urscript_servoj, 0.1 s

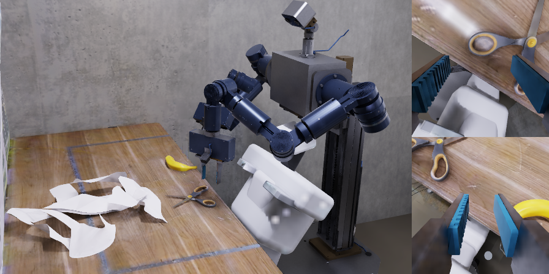R joints 146 -106 29 100 20 -105 -134, 429 -38 136, 54 34 -77, 53 -85 0, 23. L joints -148 -97 137 -76 -40 118 -91, 491 226 108, 2 1 -100, 58 -82 1, 56. Camera 1039 1677 825, -32 -88 -34, -94 34 0
servoj([2.5513, -1.8483, 0.5142, 1.7465, 0.3536, -1.8280, -2.3350]) # right
rq_move(191) # right
servoj([-2.5852, -1.6859, 2.3910, -1.3233, -0.6961, 2.0554, -1.5902]) # left
rq_move(100) # left

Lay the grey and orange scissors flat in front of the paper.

rq_move(195) # right
servoj([-2.5828, -1.6501, 2.3668, -1.3903, -0.7199, 2.1053, -1.6024]) # left
rq_move(103) # left
